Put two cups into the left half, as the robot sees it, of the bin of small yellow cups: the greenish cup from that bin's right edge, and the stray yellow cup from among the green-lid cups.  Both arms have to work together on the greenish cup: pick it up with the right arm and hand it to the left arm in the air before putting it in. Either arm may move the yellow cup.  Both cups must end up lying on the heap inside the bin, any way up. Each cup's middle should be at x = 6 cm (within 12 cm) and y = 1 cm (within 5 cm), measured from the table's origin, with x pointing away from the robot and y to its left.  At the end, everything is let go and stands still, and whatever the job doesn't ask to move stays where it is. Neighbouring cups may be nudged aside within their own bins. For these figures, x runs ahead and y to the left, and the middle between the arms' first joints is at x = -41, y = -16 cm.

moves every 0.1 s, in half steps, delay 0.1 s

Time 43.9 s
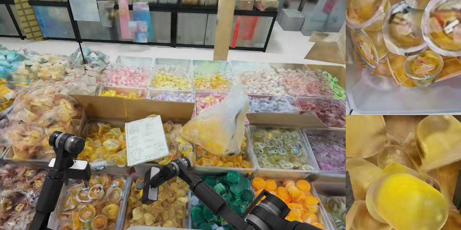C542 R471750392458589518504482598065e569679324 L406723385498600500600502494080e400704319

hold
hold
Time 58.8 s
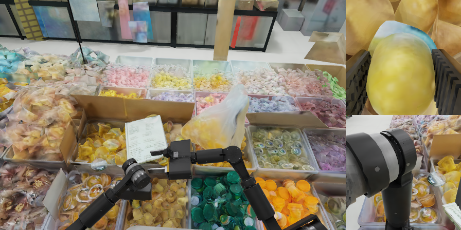C542 R485671379403524503503499600068e602696317 L468748377500600500600500496036e417707315

L498510499e479496508
L500500500
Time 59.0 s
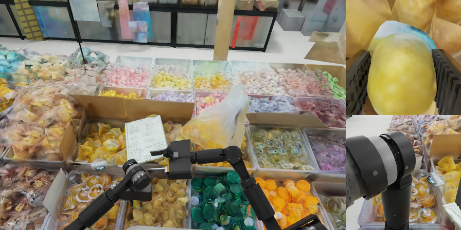C542 R485671379403524503503499600068e602696317 L469749377500600500600500496036e416707316

L500500500
L500500500
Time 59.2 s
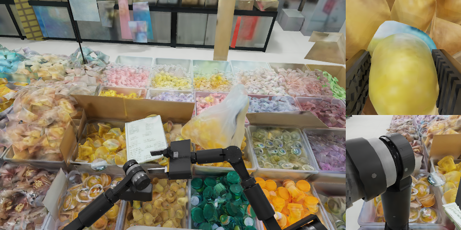C542 R485671379403524503503499600068e602696317 L469749377500600500600500496036e415706316

hold
L501496498
L501496498
hold
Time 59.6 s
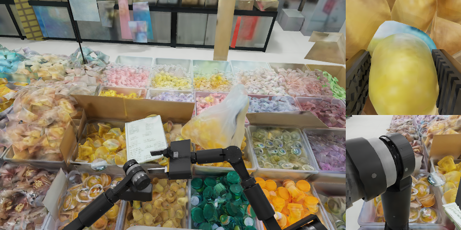C542 R485671379403524503503499600068e602696317 L469749377500600500600500496036e415706316

L500498500500500500515
L500500500500500500515
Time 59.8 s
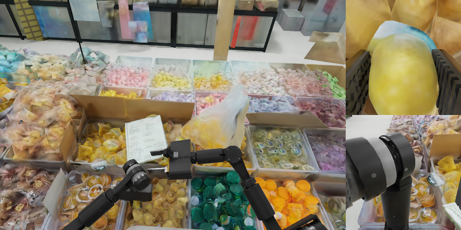C542 R485671379403524503503499600068e602696317 L468749377500600500600500496041e415706316

L500500500500500500505
hold
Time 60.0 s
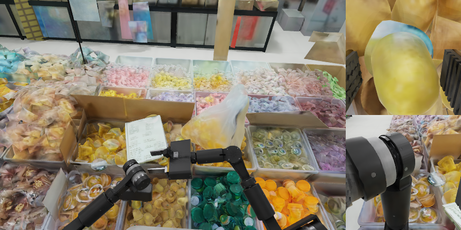C542 R485671379403524503503499600068e602696317 L468749377500600500600500496051e415706316

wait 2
L500470500
L499442502
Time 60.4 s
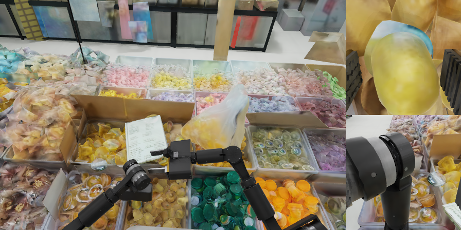C542 R485671379403524503503499600068e602696317 L468748376499600499600501496051e415706317

L503418519
L505402535
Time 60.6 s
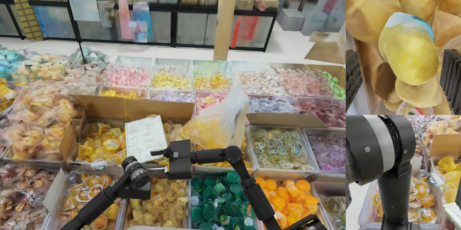C542 R485671379403524503503499600068e602696317 L467742377498600499600502496051e416705319

L505396544e510448569
L507398544e505444571
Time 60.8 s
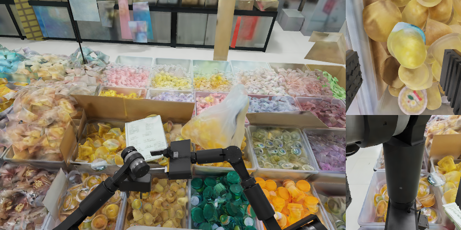C542 R485671379403524503503499600068e602696317 L468731380499600498600501496051e418700325

L501418539
L502440531
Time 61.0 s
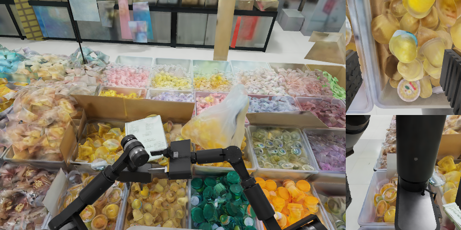C542 R485671379403524503503499600068e602696317 L468721384499600499600501496051e419695332

L502468516
L502490505e494492508
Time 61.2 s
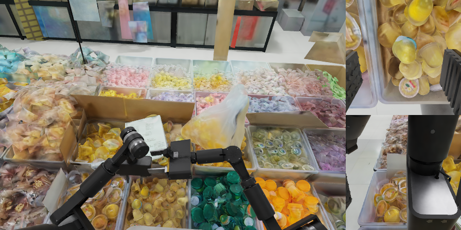C542 R485671379403524503503499600068e602696317 L468716387499600500600501496051e420692335

Le490498504
hold
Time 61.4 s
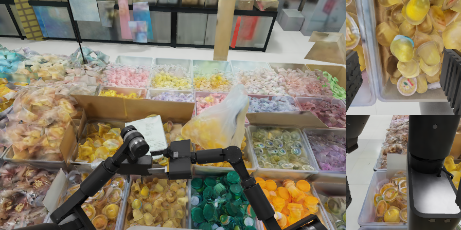C542 R485671379403524503503499600068e602696317 L469716387500600499600500496051e420691335

hold
hold
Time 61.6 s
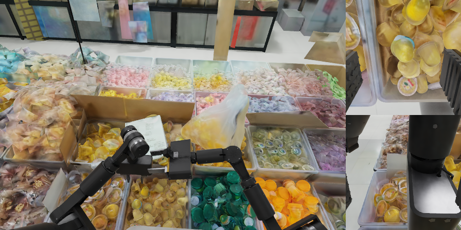C542 R485671379403524503503499600068e602696317 L469716387500600499600500496051e420691336

hold
hold
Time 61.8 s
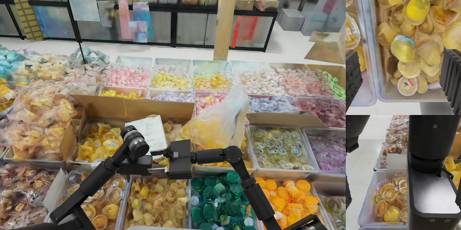C542 R485671379403524503503499600068e602696317 L469716387500600499600500496051e420691336

hold
hold
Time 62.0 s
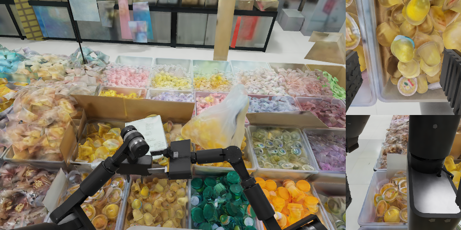C542 R485671379403524503503499600068e602696317 L469716387500600499600500496051e420691336

hold
hold
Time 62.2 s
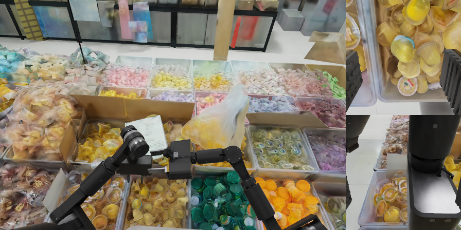C542 R485671379403524503503499600068e602696317 L469716387500600499600500496051e420691336

hold
hold
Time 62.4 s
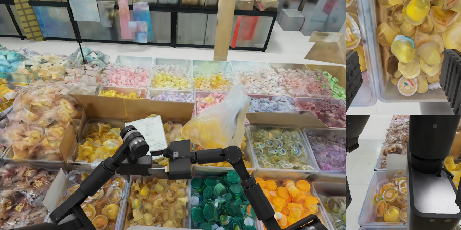C542 R485671379403524503503499600068e602696317 L469716387499600499600500496051e420691336

hold
hold
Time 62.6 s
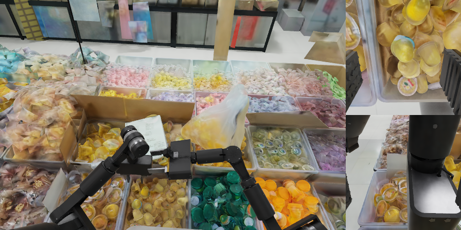C542 R485671379403524503503499600068e602696317 L469716387500600499600500496051e420691336

done
